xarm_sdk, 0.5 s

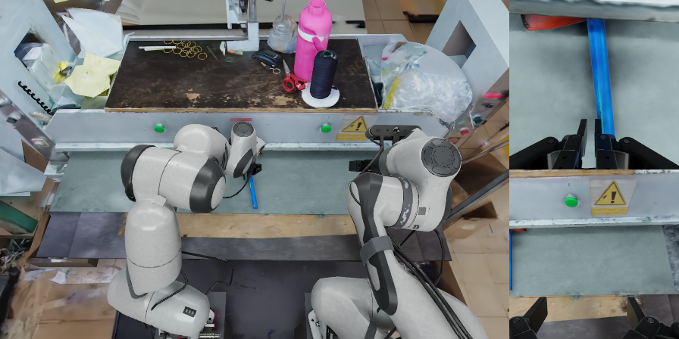R 352 -312 445, 47 -1 -88, -2 -100 -1, 88. L 535 65 74, 7 1 -100, 7 -100 -1, 12. Camera -108 -1 1203, 51 2 -86, 1 -100 -2
right.set_servo_cartesian([351.9, -311.6, 444.9, -179.7, -28.3, -1.5])
right.set_gripper_position(845)
left.set_servo_cartesian([535.1, 65.3, 74.1, -179.5, -4.0, 3.9])
left.set_gripper_position(111)

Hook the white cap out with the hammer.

left.set_servo_cartesian([457.4, 41.2, 90.2, -179.8, -10.9, 8.0])
left.set_gripper_position(556)
